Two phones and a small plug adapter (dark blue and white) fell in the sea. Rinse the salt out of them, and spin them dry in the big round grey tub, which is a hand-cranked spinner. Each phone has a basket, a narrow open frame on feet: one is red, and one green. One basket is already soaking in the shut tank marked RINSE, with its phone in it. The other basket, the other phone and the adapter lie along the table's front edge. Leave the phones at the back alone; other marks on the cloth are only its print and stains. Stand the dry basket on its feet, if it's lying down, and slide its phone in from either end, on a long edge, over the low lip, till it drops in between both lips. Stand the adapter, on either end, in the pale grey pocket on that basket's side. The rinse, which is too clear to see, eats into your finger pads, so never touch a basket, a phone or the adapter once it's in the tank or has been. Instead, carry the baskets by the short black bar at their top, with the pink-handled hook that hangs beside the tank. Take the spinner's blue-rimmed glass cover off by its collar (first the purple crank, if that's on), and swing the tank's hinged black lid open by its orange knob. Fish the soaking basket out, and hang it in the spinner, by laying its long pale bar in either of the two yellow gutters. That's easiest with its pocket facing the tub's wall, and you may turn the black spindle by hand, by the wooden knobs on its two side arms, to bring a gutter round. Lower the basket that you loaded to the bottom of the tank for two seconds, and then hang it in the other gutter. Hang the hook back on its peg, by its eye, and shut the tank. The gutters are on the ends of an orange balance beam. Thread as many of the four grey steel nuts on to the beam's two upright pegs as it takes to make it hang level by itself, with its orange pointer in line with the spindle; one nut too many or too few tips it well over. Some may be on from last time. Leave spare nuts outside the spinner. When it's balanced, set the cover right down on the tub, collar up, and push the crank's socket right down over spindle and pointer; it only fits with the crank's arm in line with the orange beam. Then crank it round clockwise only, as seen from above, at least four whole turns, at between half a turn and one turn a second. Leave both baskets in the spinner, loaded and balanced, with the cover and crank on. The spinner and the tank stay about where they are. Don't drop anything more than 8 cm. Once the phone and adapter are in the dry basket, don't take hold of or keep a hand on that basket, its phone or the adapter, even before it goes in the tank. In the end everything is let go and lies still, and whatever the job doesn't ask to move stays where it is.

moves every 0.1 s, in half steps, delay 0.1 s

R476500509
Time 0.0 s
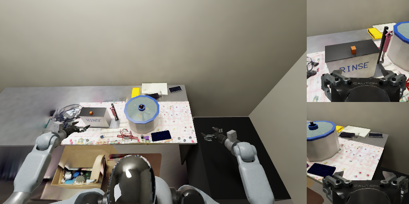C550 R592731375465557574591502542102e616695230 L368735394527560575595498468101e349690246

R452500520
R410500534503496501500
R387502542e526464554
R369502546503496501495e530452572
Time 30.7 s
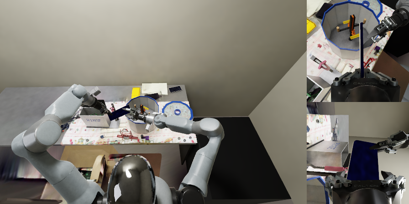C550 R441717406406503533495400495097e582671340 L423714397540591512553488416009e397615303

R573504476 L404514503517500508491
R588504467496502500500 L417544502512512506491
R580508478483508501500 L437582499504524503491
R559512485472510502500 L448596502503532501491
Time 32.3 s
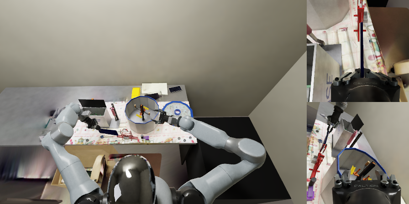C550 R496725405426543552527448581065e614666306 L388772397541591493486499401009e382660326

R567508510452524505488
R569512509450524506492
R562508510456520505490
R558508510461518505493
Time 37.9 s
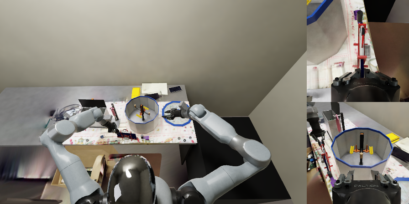C550 R518729407435564540552500586044e615663303 L427777391541591493487498401009e386651326

L504498503
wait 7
L500500500500500500521
L500500500500500500521
L500500500500500500518
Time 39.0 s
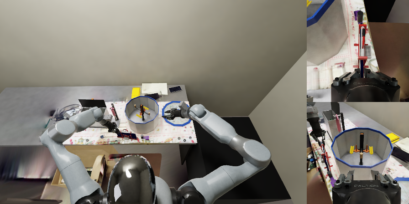C550 R518729407435564540552500586044e615663303 L428777392541591493487499401018e387651326

L500502500500500500505
hold
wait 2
L488480499
L480460500
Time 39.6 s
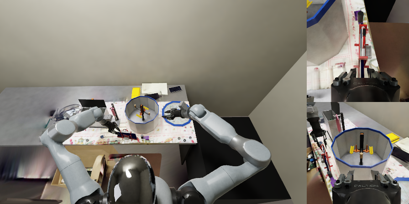C550 R518729407435564540552500586044e615663303 L428776392541591493486499401029e387650326

L462438505499498503500
L451432503499494507500
L438452505499484521500
L436480500496478529500
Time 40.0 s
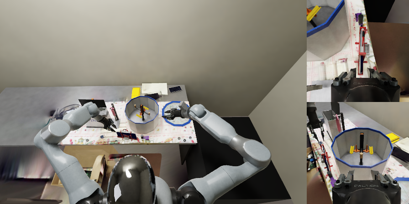C550 R518729407435564540552500586044e615663303 L420764393537593495490498401029e386644322

L434506491495476536500
L428512492496472539500
L427526490495472540507
L427540490493472541507
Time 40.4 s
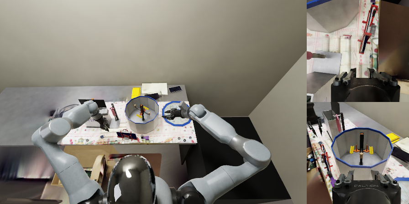C550 R518729407435564540552500586044e615663303 L405764394512599498511496401030e391637321

L430552491495472540510
L432556492496474537506e531528538
L447546492495480527506e524528533
L465532497498486519500
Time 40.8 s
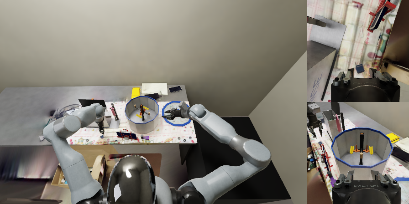C550 R518729407435564540552500586044e615663303 L391774392486599494531499405040e398639327

L479512501499492512500
L492506497
L495500498
L496502497
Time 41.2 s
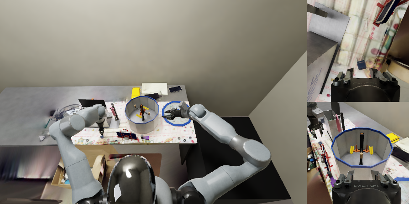C550 R518729407435564540552500586044e615663303 L388776393480598493535500406043e400642330

L498502496
L497502495
L497502495
L497502495
L497502495
L497502495
L497502495
L497502495
L498502496
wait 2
L497512499500492500500
L497522499500484500500
L495534503502472499500
L494540505502466499500
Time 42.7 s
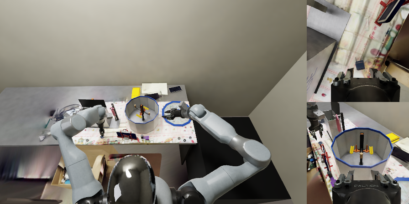C550 R518729407435564540552500586044e615663303 L387780391480598490544499410043e401645332

L491544504502472499500e518532525
L492542506502482499500e527526525
L486532504501494502500
L489528501
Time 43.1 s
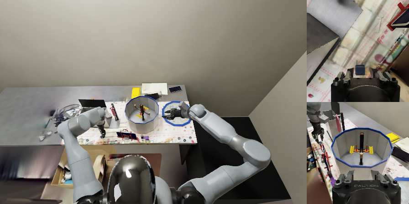C550 R518729407435564540552500586044e615663303 L386789391483598487559499419043e403651335

L496514502501500502460
L497504504500500500460e512500506
L500498504502500499469e511498504
L500498504503500501473
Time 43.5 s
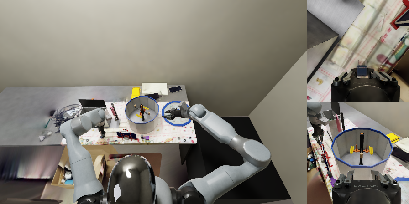C550 R518729407435564540552500586044e615663303 L385792391483598487559499419028e403653337

L499498503500500500473
L501498502500500500473
L500500504
hold
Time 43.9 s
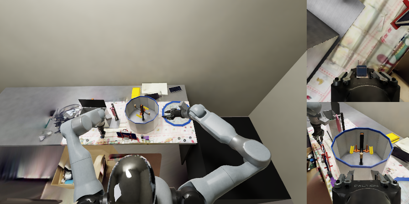C550 R518729407435564540552500586044e615663303 L385792391483598487559499419028e404653337

hold
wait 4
L503474501
L504448503
L513438498509498496490
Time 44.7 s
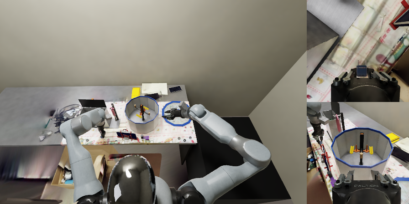C550 R518729407435564540552500586044e615663303 L386788391483598487559500419028e404650335

L524446484515494490490e492428460
L545470459525488482490e466422438
L553488448533484480490
L568498428535482472490
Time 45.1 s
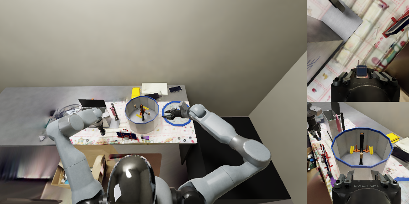C550 R518729407435564540552500586044e615663303 L391778390491600504565509424028e399637325

L578496427538482469490
L579494434539482470490e413488406
L576498437537482471490e420508416
L574496447539482470490
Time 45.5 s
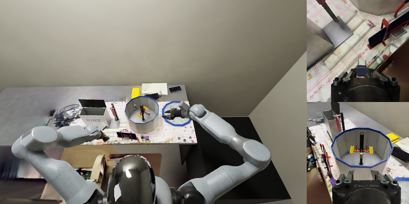C550 R518729407435564540552500586044e615663303 L405776381508593535577517438027e380632306

L573494454539482470490
L571492464539482470490
L568494475539482470490
L563496483539482470490
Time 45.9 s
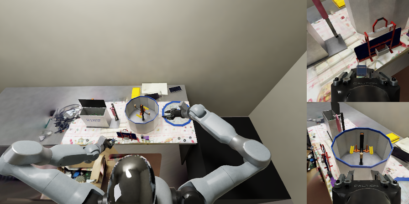C550 R518729407435564540552500586044e615663303 L418774376518575564587518455027e366642297

L564492494539482470490
L560490505539480470490
L558488510542480471490e488640541
L554490512539482475490e500644538
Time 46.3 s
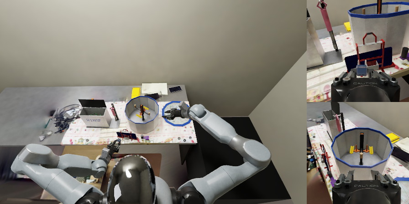C550 R518729407435564540552500586044e615663303 L431771376520547586595510472027e361664303

L543490515537482476490
L536496525527488483490
L525508530516494488490e512580507
L514506538511498495490e498554487
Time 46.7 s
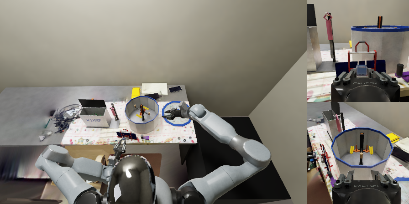C550 R518729407435564540552500586044e615663303 L439770379516525595599501483027e364687311

L500512538
L499504525
L502500508e497506495
Le496506491
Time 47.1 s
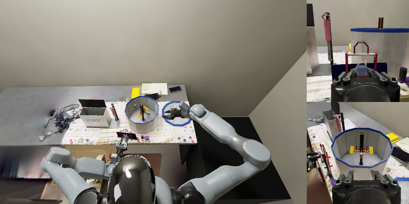C550 R518729407435564540552500586044e615663303 L441771385515520597599500484027e365694311

L496500500
hold
hold
hold
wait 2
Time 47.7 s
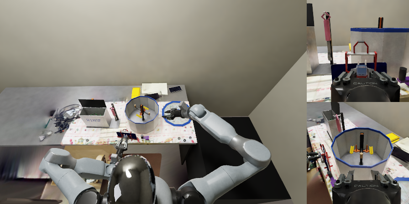C550 R518729407435564540552500586044e615663303 L441772385516520597599500484027e364695310

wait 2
L501506506499498498490
L499514512
L502518510
L502520504e503524496
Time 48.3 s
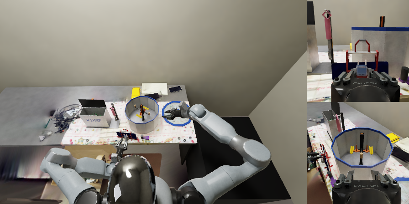C550 R518729407435564540552500586044e615663303 L441773386515521597599499485027e365696310

L503520501e502526495
L498518501
L499508503502498499515
L503502501502500499515
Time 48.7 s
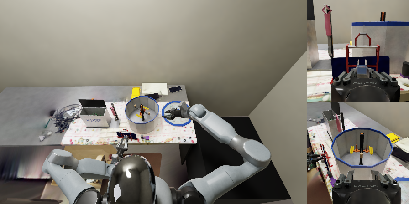C550 R518729407435564540552500586044e615663303 L440777386515520597599499485028e365699310

L504500500500500500513
hold
hold
hold
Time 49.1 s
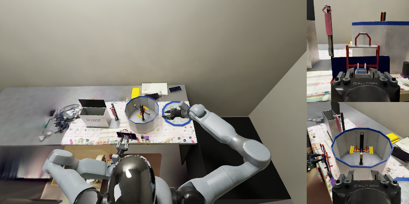C550 R518729407435564540552500586044e615663303 L441777386514520597599499486041e365699309

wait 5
L496486478
L494476454
L478460444496500500500
L471446447489498501500
L450422488479494501500
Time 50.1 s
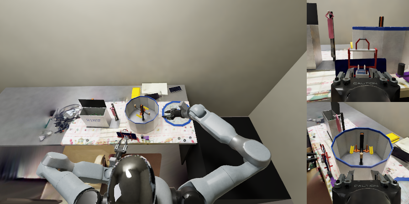C550 R518729407435564540552500586044e615663303 L438771378514522597599500486041e360694302

L441408521470494501500
L437398559474494501500
L443410576476494500500
L445418604482494500508
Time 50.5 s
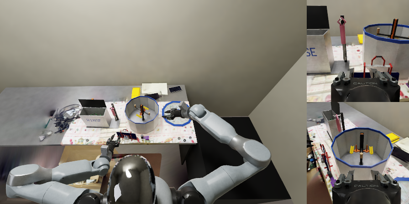C550 R518729407435564540552500586044e615663303 L426756384509544590599499490041e351677283

L447428618485494501508
L446438621486494504509
L448436620488494503505
L456454589490496502505
